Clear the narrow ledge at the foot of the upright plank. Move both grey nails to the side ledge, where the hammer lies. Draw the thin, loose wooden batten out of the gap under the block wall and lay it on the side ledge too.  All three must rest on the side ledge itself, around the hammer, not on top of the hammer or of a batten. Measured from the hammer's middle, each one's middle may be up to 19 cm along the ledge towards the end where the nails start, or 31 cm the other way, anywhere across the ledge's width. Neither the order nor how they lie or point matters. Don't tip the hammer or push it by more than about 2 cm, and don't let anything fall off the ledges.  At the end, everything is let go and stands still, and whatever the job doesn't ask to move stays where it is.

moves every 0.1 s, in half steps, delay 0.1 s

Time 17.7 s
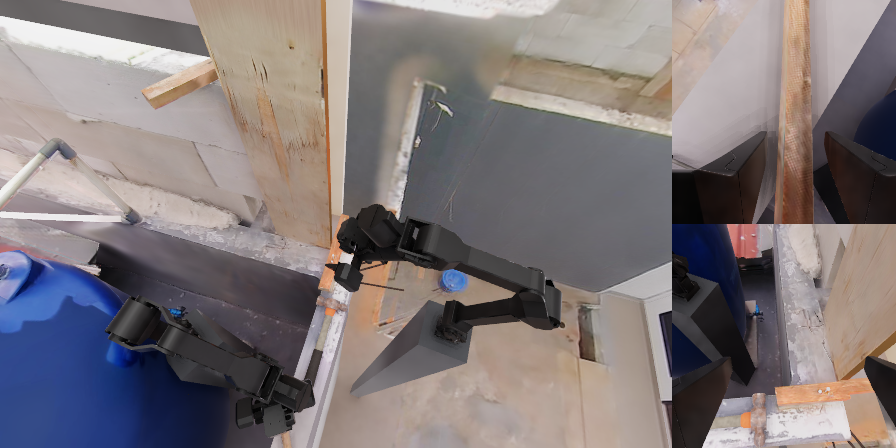C562 R498677328429565527535499593086 L465745240511589457404499473036

L498486500
L496472503
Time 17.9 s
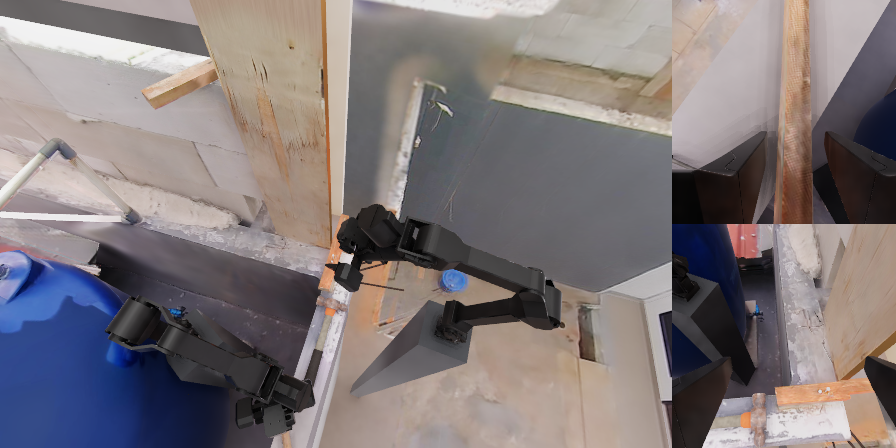C562 R498677328429565527535499593086 L465744240511589457404499473036

L491440514498498500500
L486416523498494500500
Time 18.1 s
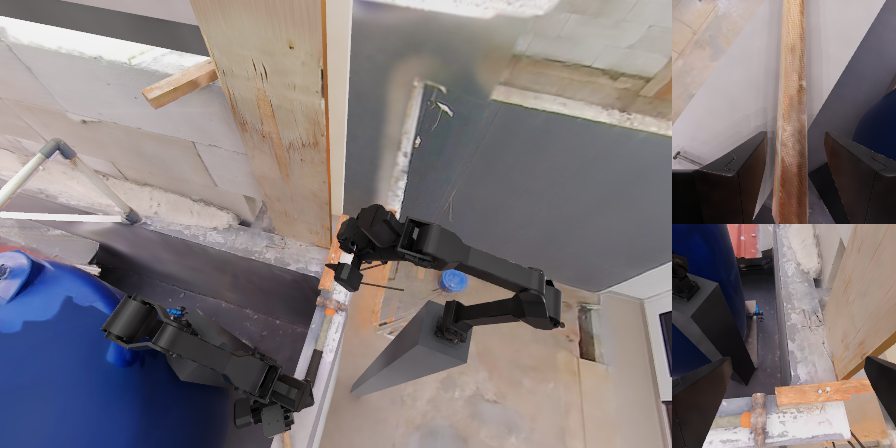C562 R498677328429565527535499593086 L465741241511589457404499473036

L484422554498478498500
L481442579495466497500
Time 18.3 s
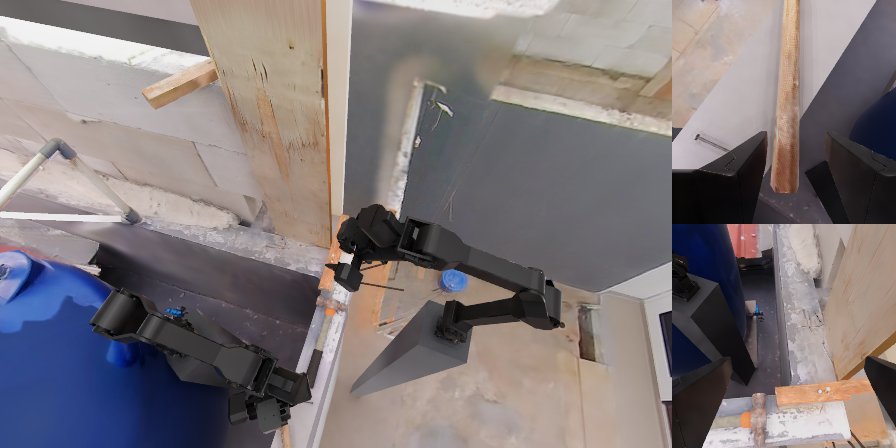C562 R498677328429565527535499593086 L463732244513589456405499470036

L477474611493450497500
L476494627493442495500
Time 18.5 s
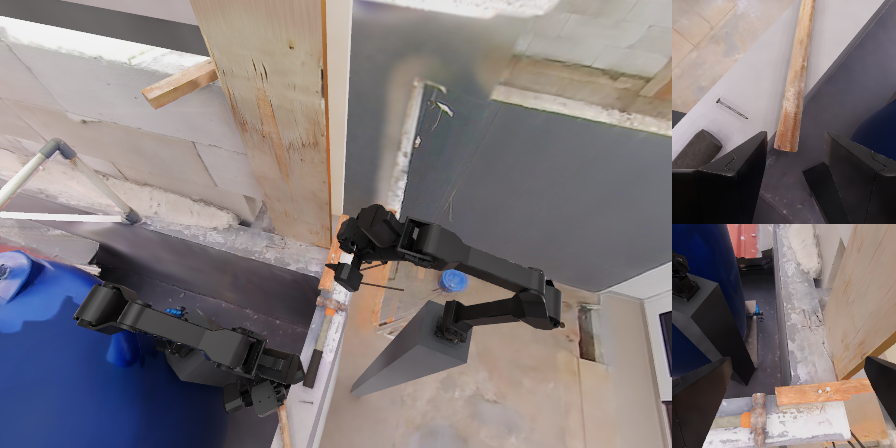C562 R498677328429565527535499593086 L461727253520588457410500457036

L475506633495436497500
L477506633498436498500
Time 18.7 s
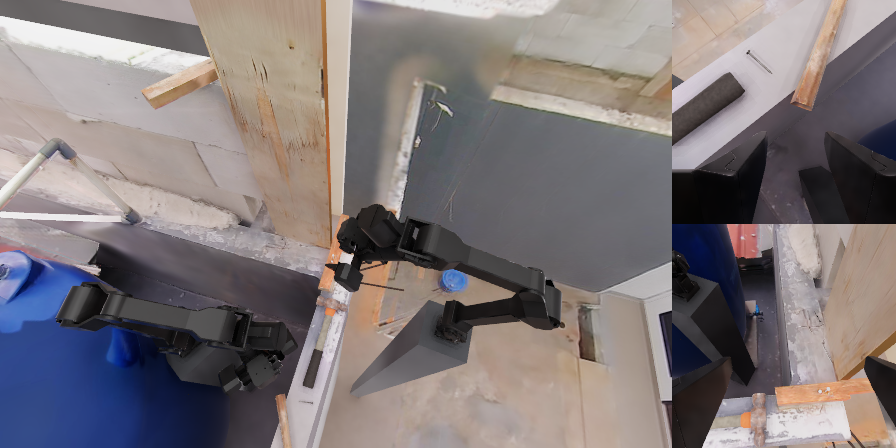C562 R498677328429565527535499593086 L459727266530587460421500439036

L476506635500436500500
L476508635500436500500
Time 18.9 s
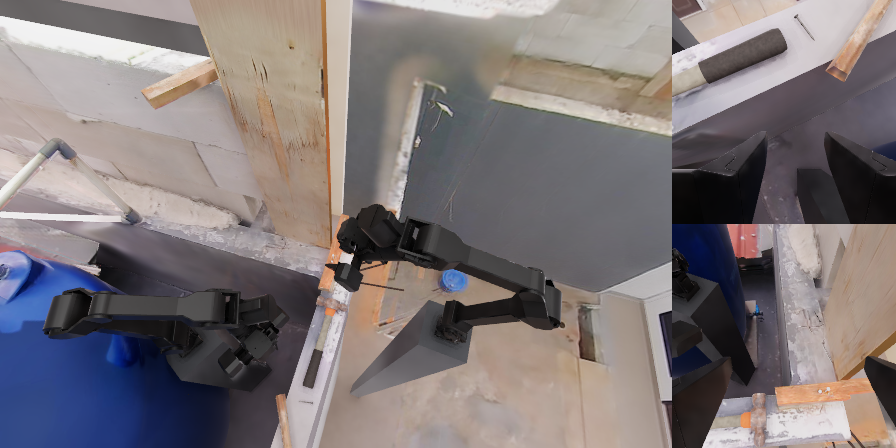C562 R498677328429565527535499593086 L456727280539586468437499423036

L476506635500436500500
L476506635500438502500
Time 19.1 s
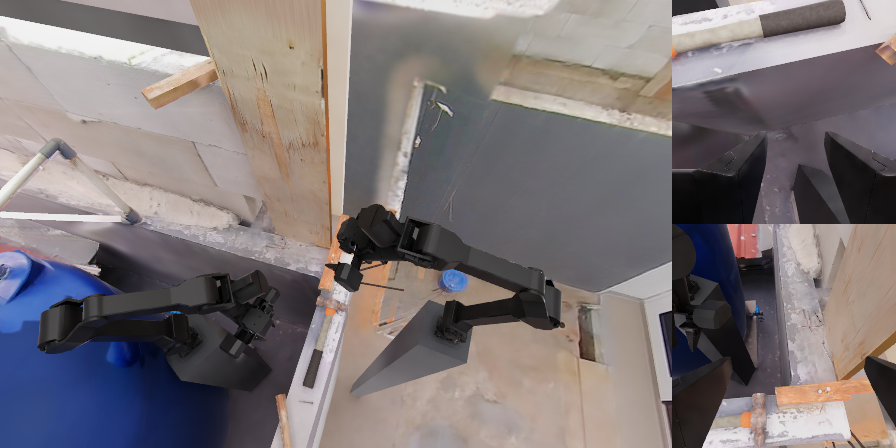C562 R498677328429565527535499593086 L454728293545586477456499410036

L476506635500438500500
L474506636500438498500
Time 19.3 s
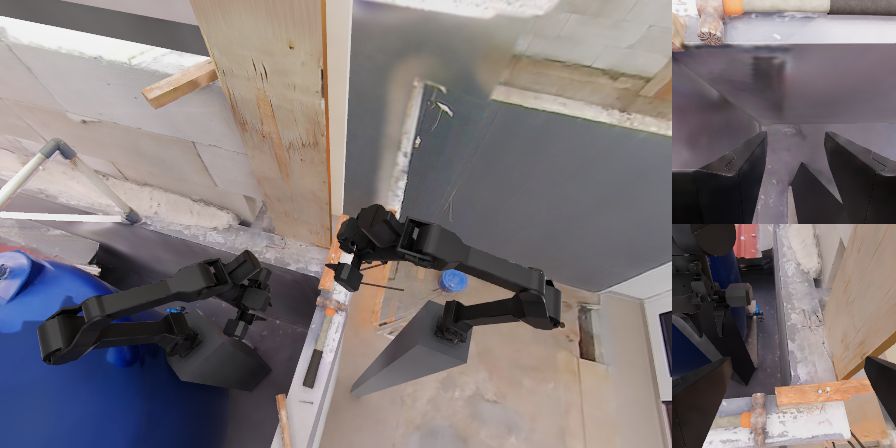C562 R498677328429565527535499593086 L451728307549586487476499403036

L474506636500438492500
L476506635500436490500
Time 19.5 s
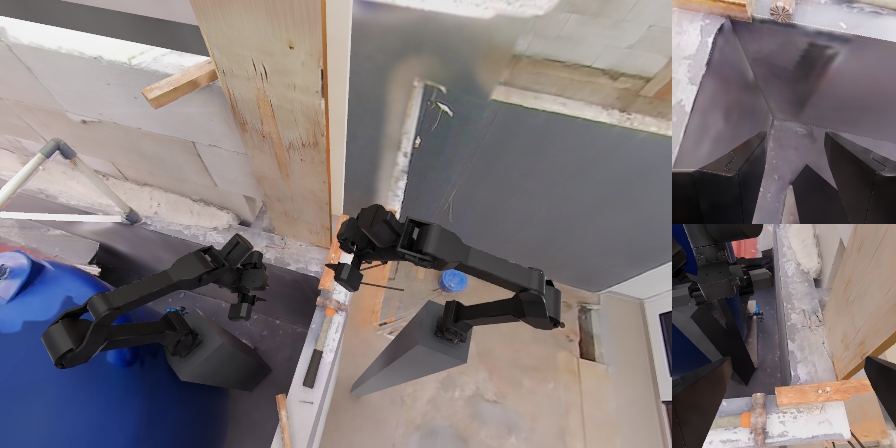C562 R498677328429565527535499593086 L449729320551586498498500400036

L478508635503436483500
L479508632506438478500
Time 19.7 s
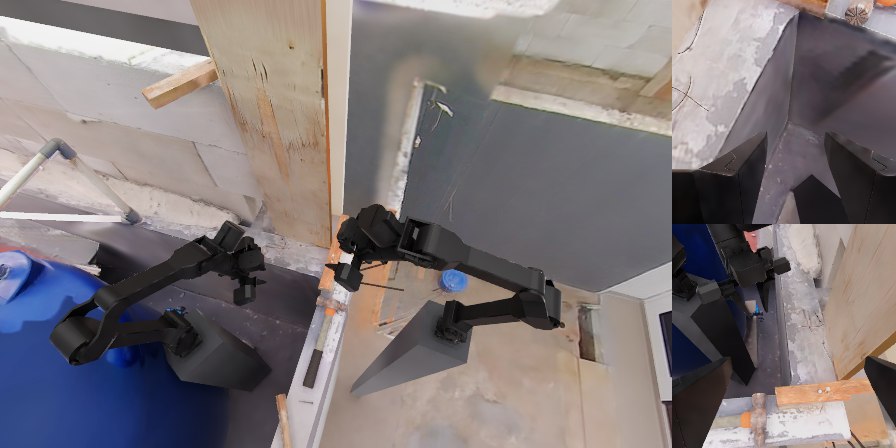C562 R498677328429565527535499593086 L447730334554583511520500402036

L487522623510440476500
L494532613512442477500
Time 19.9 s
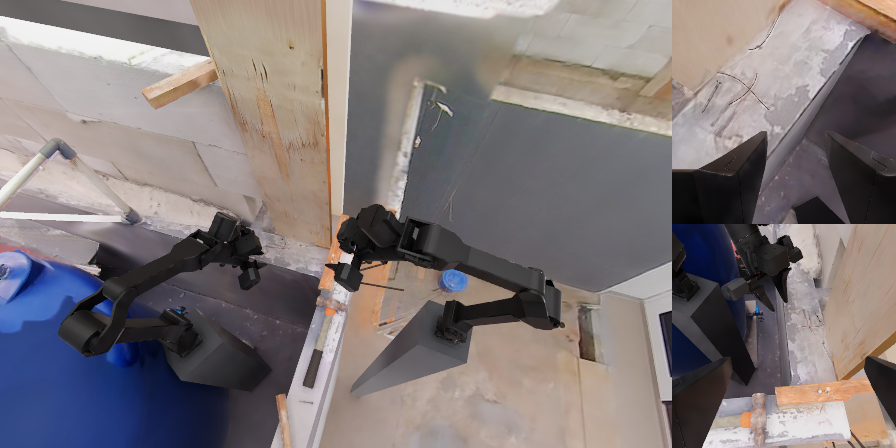C562 R498677328429565527535499593086 L445731347557578525541500409036

L505542587509450484500
L511546565505460493500
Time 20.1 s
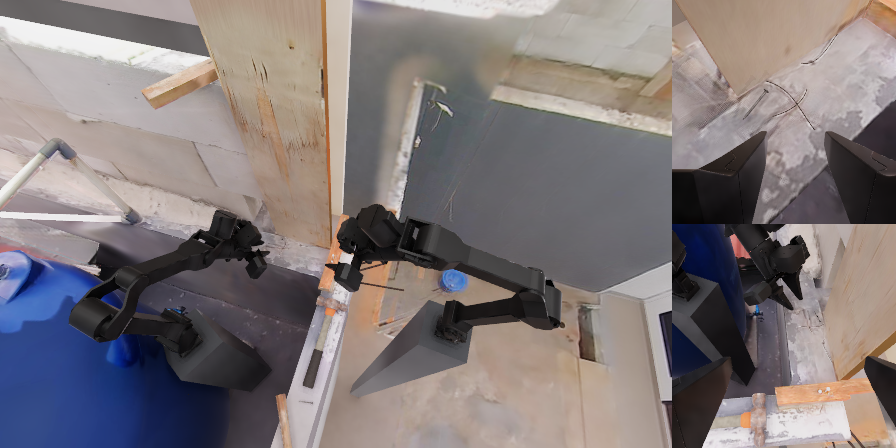C562 R498677328429565527535499593086 L445734357556573539558499418036

L511538537502474498500
L510526520502484498500
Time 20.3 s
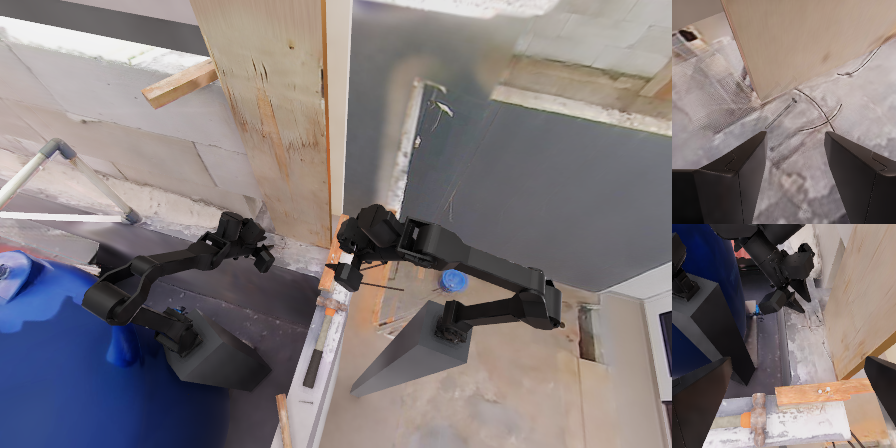C562 R498677328429565527535499593086 L446739363552571547567499426036

L505514507502494500500
L500506502
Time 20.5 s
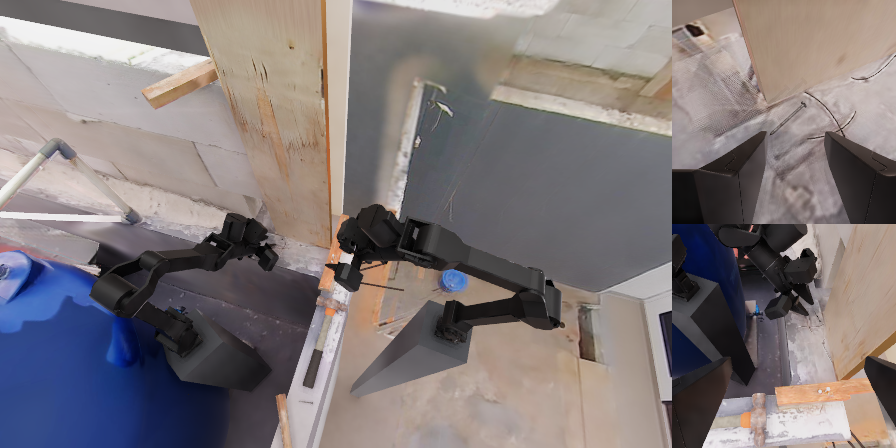C562 R498677328429565527535499593086 L447741365550571550571500429036

hold
hold
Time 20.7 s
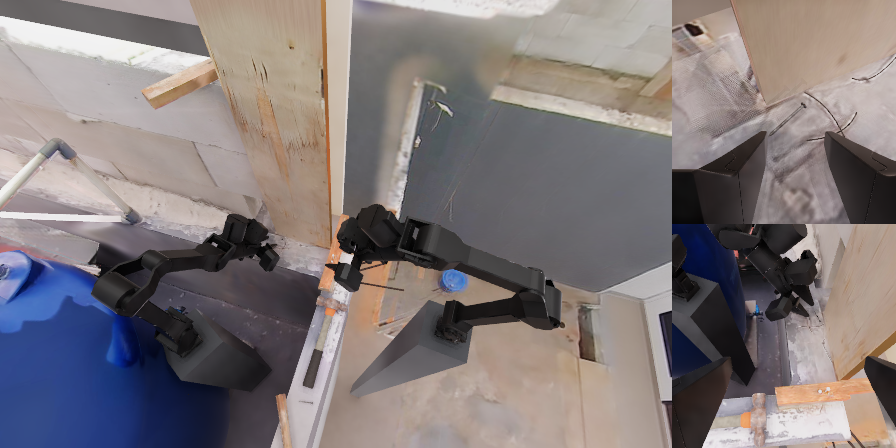C562 R498677328429565527535499593086 L447741365550571550571500429036

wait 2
L507506507
L513508516
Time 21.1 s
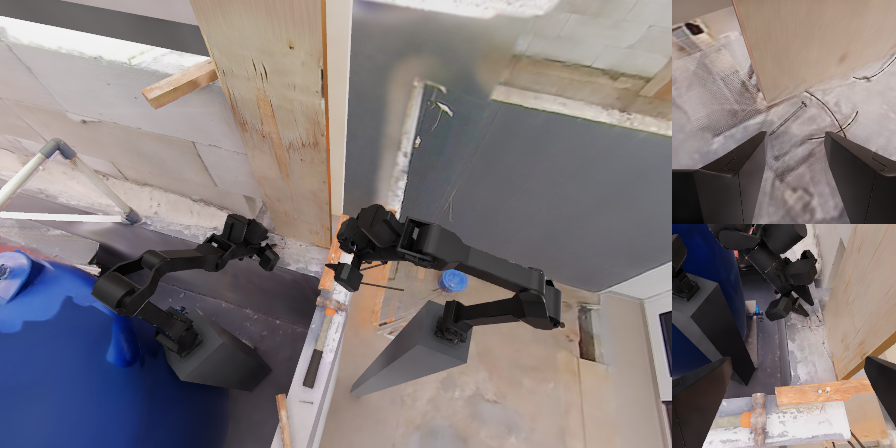C562 R498677328429565527535499593086 L447742365550571550571500429036

L516512521
L516514521
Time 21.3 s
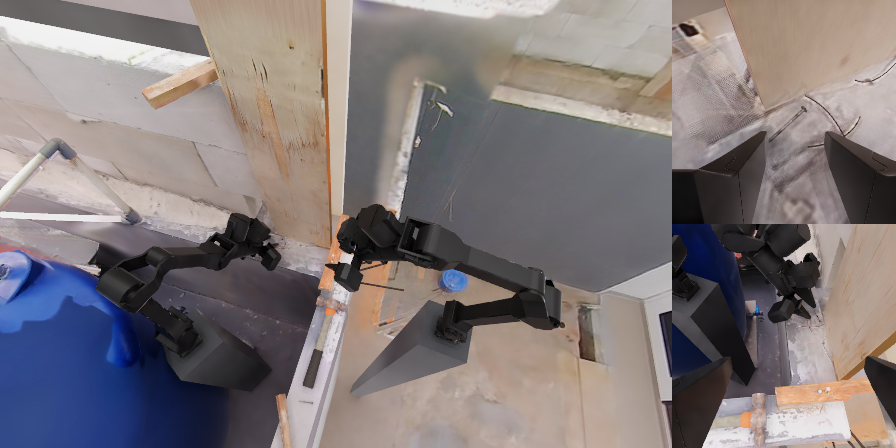C562 R498677328429565527535499593086 L449743366550571550570500429036

L511514514
L505510507
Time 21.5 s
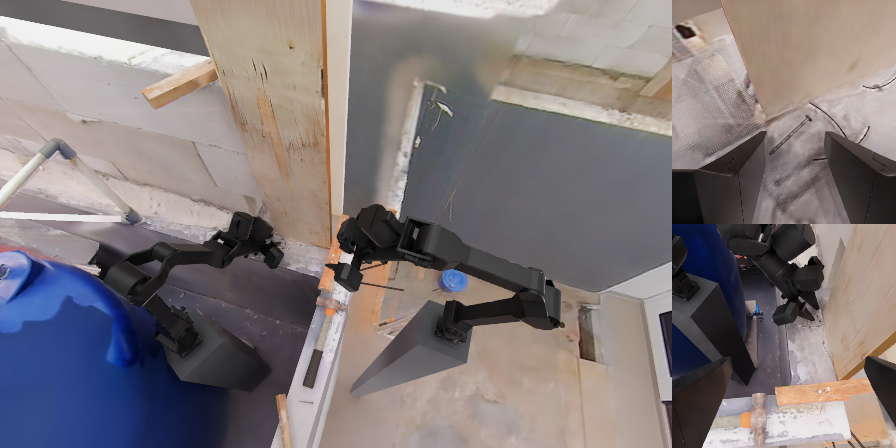C562 R498677328429565527535499593086 L450745368550571550570500429036

L503508504
L502506502
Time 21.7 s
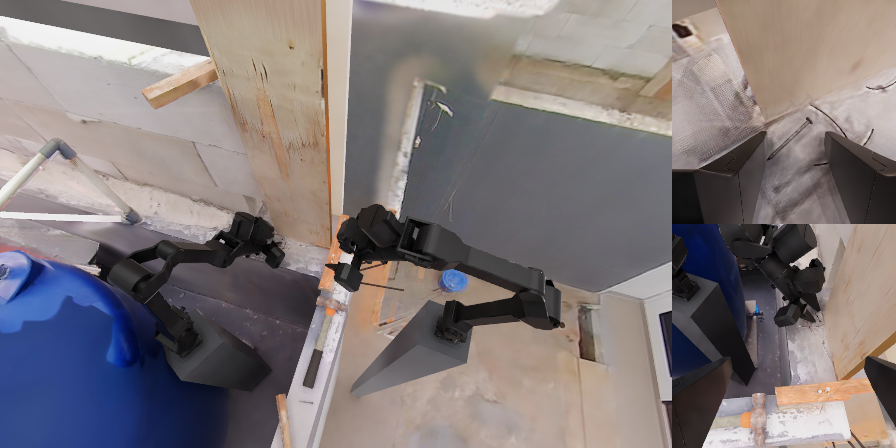C562 R498677328429565527535499593086 L451745369550571550570500429036

L500506500
L500504498
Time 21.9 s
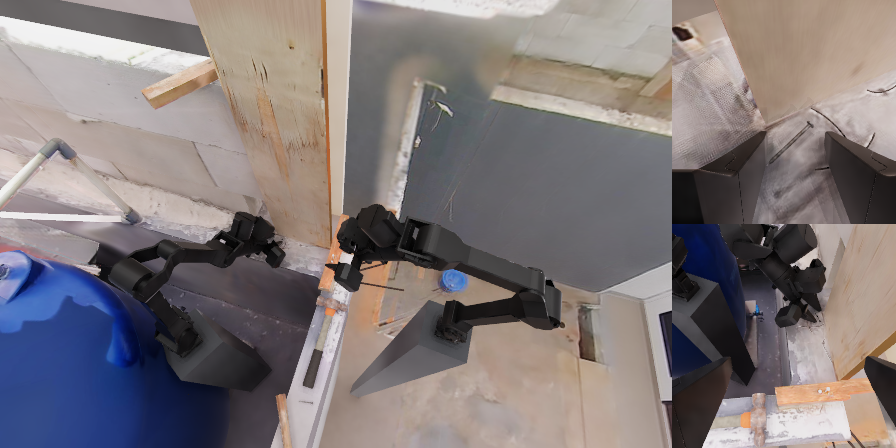C562 R498677328429565527535499593086 L451745369551570550570500429036

L498504498
L500504498
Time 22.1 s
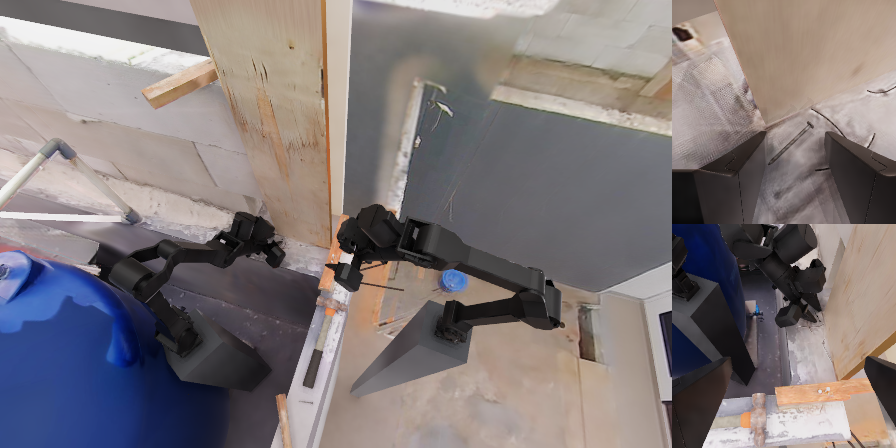C562 R498677328430565527535499593086 L451745369551570550570500429036

L498504498
hold
L498504498
L500504498
L499504494498498500481
L498504492498498500481
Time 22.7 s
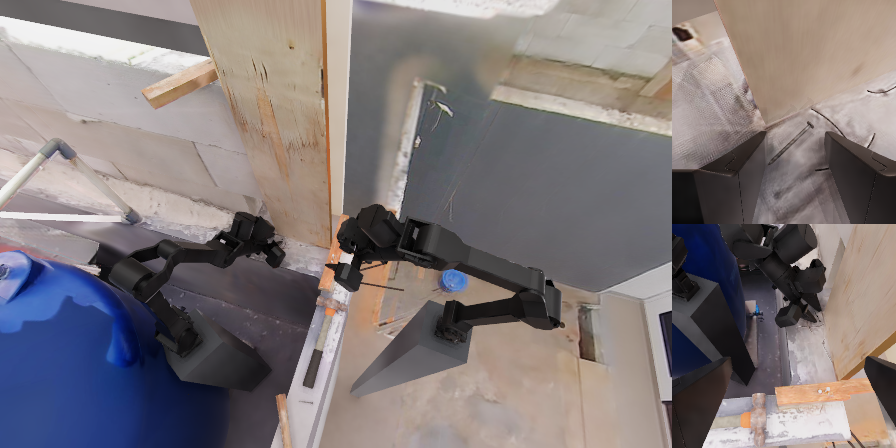C562 R498677328430565527535499593086 L452745369551570550570500429030

L499504494498500500476
L498502498498500500490
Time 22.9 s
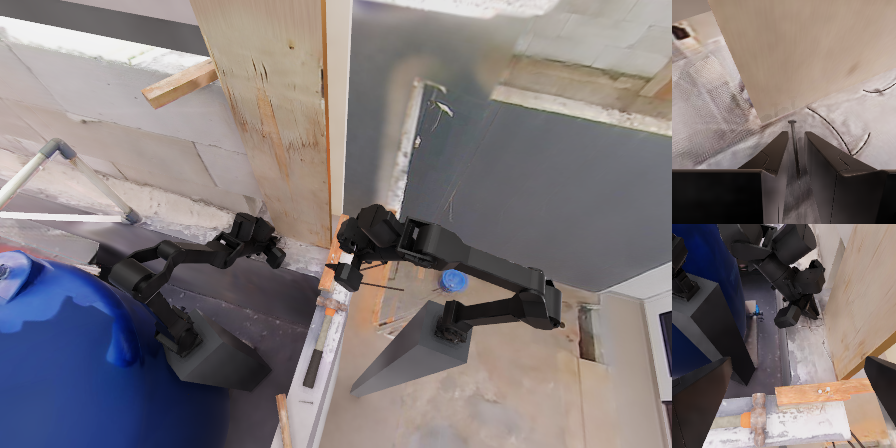C562 R498677328430565527535499593086 L452745368551570550571500429007

L498500498500500500495
L498504498
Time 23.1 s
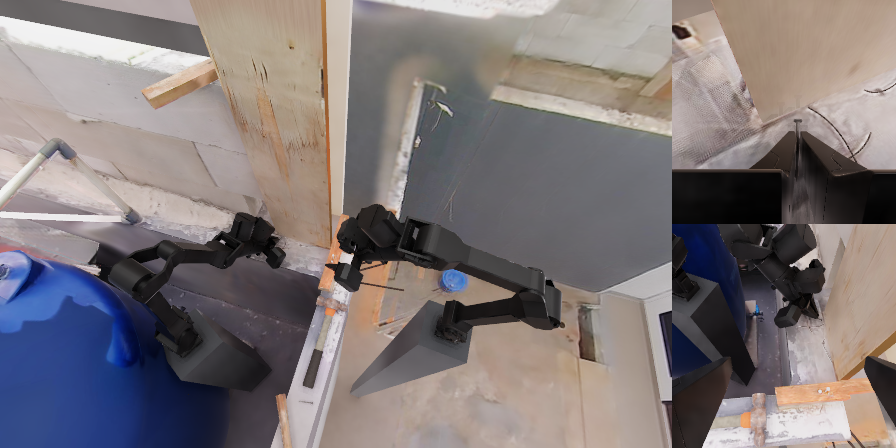C562 R498677328430565527535499593086 L451745368551570550571499430001

L499504496
hold
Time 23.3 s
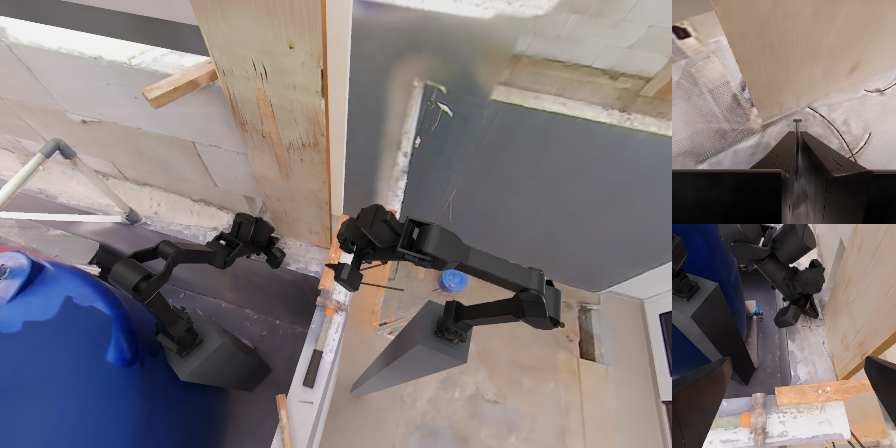C562 R498677328430565527535499593086 L451745368551570551571500429001

L495494495
L490486492
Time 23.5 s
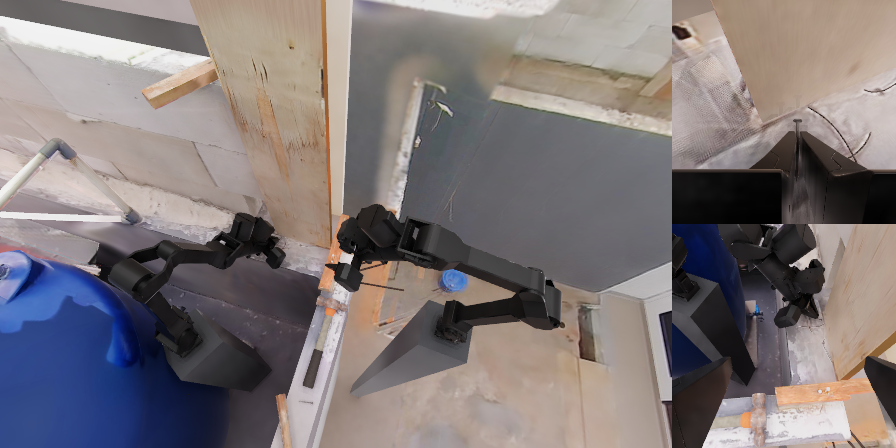C562 R498677328430565527535499593086 L451745368551570550571500429001

L489472486
L493458485
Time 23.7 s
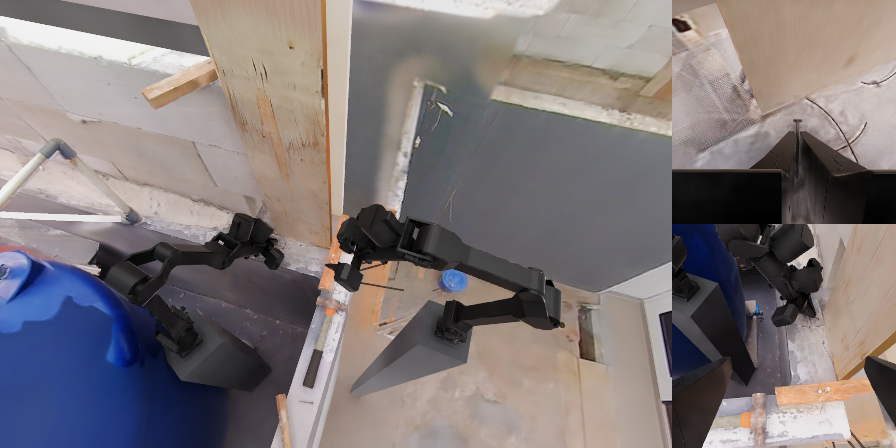C562 R498677328430565527535499593086 L450744367550571549571499430001

L496464489
L497476494
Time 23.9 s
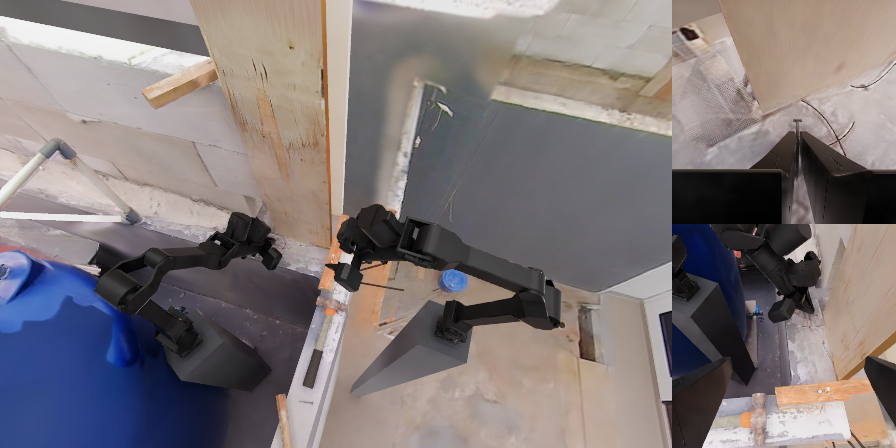C562 R498677328430565527535499593086 L449741365550571549571499429001

L500486500
L500492502
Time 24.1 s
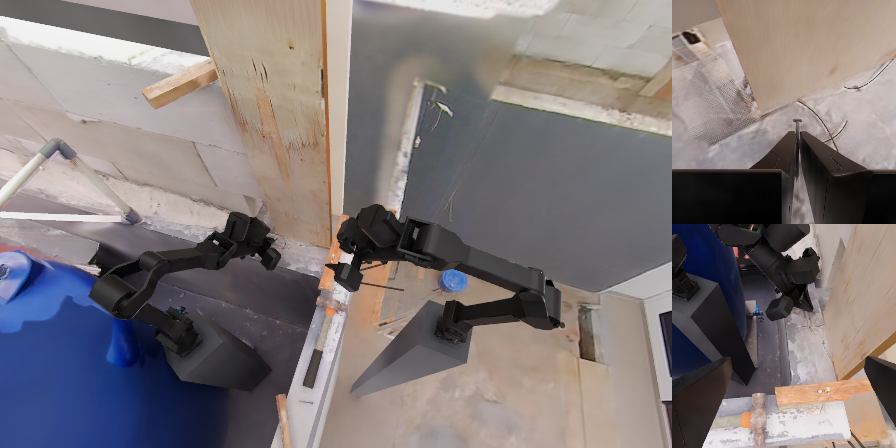C562 R498677328430565527535499593086 L449739364550571549571499429001

L502494502
L500494502
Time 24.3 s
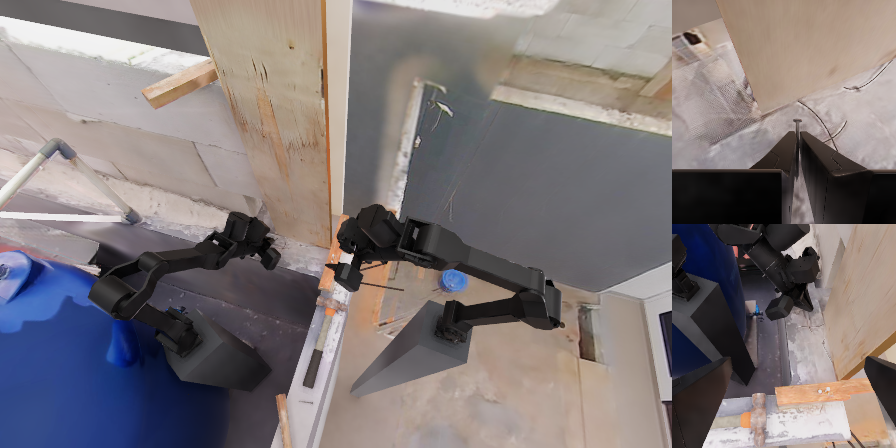C562 R498677328430565527535499593086 L449739364550571550571499429001

L501496504
L501496504
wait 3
L498488492500502500498
L497480482498506500498
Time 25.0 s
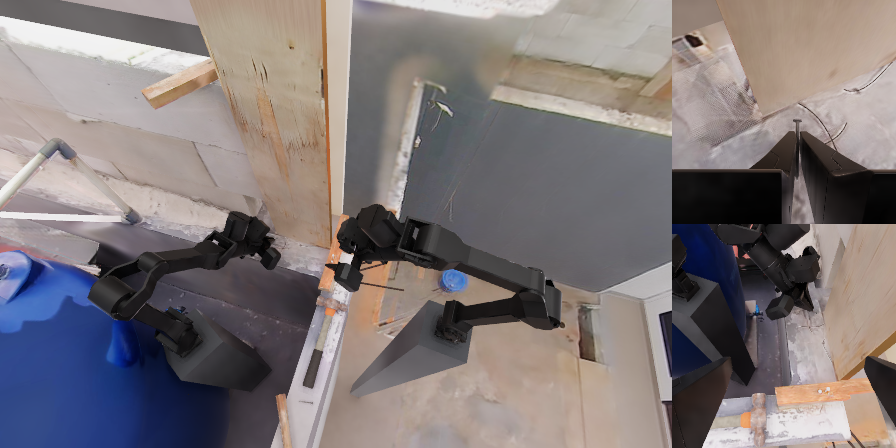C562 R498677328430565527535499593086 L449738364550571550571500429001

L495462456498514500498
L497446433498522502498
